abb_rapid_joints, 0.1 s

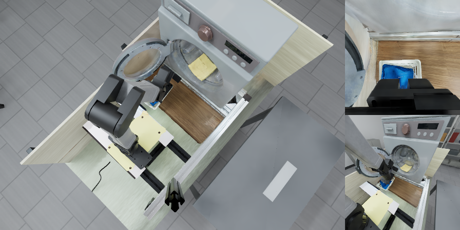R joints 13 98 33 -3 -10 12, 248 94 39, 32 24 -92, 9 -97 -22, 0. Camera 87 -161 928, 16 14 -98, 67 -74 0
MoveAbsJ [12.8,98.2,32.7,-2.6,-9.5,11.6], vmax, fine, tool0;
g_MoveTo 0.0;

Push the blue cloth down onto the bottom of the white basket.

! wait
